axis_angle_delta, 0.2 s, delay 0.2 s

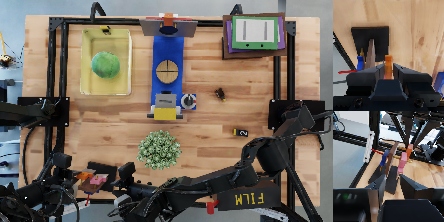R -253 174 132, -5 88 -48, 97 16 19, 24. L -216 300 134, 2 -29 -96, 98 -17 8, 12. Camera -14 -5 737, 3 2 -100, 2 -100 -2

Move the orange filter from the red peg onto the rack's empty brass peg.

right position: 0.0 0.0 0.0; rotation: 0.35 0.45 -0.82 0.1; gripper: 2.4
left position: 0.1 -0.1 0.0; rotation: 0.01 -0.07 1.00 0.4; gripper: 2.7
